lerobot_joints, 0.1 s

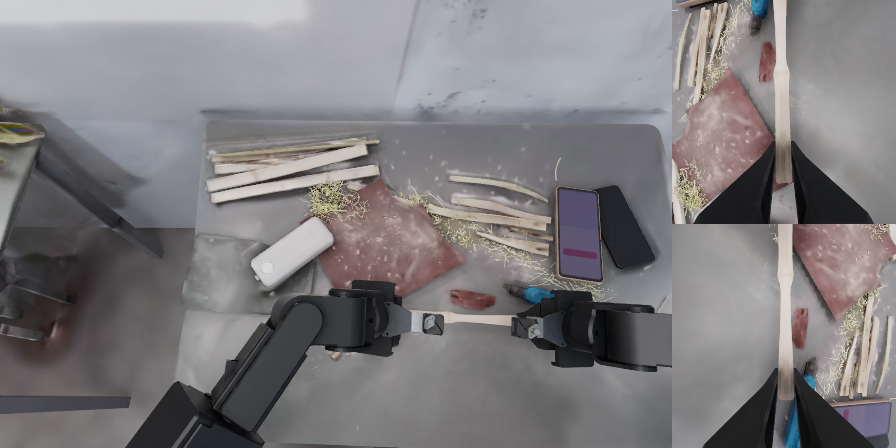R joints -49 28 41 -65 -20 69 44, 528 -168 74, 23 40 -89, 97 -2 24, 17. L joints 52 -17 -52 62 23 -58 -42, 533 33 67, 20 -47 -86, -97 3 -24, 17. Camera 409 103 764, 37 4 -93, 4 -100 -3
{"right_j1.pos": -48.6, "right_j2.pos": 28.1, "right_j3.pos": 40.6, "right_j4.pos": -65.1, "right_j5.pos": -20.5, "right_j6.pos": 68.7, "right_j7.pos": 43.6, "right_grip.pos": 17, "left_j1.pos": 52.4, "left_j2.pos": -16.7, "left_j3.pos": -52.2, "left_j4.pos": 61.6, "left_j5.pos": 23.0, "left_j6.pos": -57.8, "left_j7.pos": -42.4, "left_grip.pos": 17}

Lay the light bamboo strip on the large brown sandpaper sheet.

{"right_j1.pos": -51.1, "right_j2.pos": 25.0, "right_j3.pos": 41.5, "right_j4.pos": -60.5, "right_j5.pos": -15.5, "right_j6.pos": 67.9, "right_j7.pos": 39.1, "right_grip.pos": 0, "left_j1.pos": 54.8, "left_j2.pos": -16.6, "left_j3.pos": -52.8, "left_j4.pos": 56.8, "left_j5.pos": 18.4, "left_j6.pos": -59.0, "left_j7.pos": -35.9, "left_grip.pos": 0}
